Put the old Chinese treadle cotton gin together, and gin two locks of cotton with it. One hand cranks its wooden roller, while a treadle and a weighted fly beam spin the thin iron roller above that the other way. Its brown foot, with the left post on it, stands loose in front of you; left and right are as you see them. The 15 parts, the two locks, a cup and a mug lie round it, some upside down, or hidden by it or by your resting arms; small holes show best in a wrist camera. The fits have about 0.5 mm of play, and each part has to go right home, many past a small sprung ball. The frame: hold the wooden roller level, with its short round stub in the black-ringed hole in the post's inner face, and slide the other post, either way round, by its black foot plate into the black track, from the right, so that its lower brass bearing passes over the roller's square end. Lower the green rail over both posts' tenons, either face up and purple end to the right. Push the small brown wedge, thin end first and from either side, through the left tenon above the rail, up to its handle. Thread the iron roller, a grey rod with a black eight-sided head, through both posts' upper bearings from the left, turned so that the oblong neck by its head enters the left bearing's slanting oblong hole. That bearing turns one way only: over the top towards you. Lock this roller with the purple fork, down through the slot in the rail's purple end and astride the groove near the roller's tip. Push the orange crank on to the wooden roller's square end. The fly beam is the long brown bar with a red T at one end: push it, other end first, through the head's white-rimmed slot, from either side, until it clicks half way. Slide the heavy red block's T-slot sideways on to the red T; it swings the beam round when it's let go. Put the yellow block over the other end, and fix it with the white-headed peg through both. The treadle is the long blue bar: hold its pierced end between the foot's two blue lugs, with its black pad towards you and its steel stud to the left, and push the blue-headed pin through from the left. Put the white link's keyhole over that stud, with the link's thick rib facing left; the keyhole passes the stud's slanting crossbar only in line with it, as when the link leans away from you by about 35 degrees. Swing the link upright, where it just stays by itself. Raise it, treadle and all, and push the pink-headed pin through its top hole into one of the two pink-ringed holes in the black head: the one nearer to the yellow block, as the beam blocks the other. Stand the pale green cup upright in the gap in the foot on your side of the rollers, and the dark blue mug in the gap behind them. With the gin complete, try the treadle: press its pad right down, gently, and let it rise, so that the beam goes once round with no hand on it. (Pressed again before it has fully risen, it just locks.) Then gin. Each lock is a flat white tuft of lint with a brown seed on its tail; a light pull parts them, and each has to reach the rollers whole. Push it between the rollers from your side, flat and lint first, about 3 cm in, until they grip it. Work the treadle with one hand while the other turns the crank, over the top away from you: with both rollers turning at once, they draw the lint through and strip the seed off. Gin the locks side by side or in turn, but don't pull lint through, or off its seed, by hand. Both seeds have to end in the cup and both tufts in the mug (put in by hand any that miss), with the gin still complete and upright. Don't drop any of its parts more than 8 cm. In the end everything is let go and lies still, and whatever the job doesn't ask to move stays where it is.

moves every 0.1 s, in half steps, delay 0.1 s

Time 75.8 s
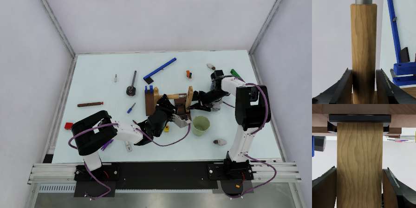C560 R534729381433574495508500400040 L510705381547516587500598482021

R499496504
R499496504
R499496506
R497498507
R493500507
R489500506500502502490
R485500507
R487500506
